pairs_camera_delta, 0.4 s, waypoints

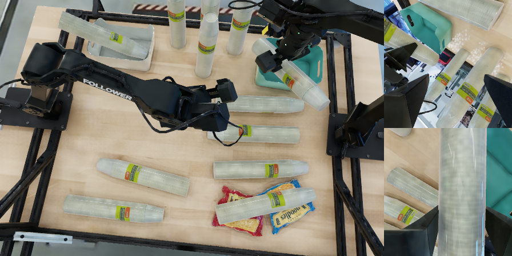R 244 -177 827, -4 28 96, 86 -48 17, 49. L 61 -112 783, 49 -48 72, -79 9 60, 73. Camera 891, 1 -31 -95

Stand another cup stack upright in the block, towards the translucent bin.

R: position x=-84 y=+23 z=-15 rotation rx=+2.9 ry=-5.1 rz=+32.2 grip=-41 | L: position x=+29 y=+50 z=-40 rotation rx=-20.6 ry=+26.3 rz=+0.1 grip=+2
